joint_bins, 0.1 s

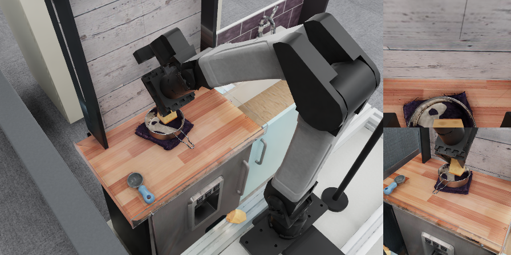R joints 6 88 50 -11 3 3, 366 30 73, 65 2 -76, 3 -100 0, 33. Camera -122 342 706, 50 -39 -77, -62 -78 0

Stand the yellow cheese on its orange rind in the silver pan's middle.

128 128 128 128 128 128 75
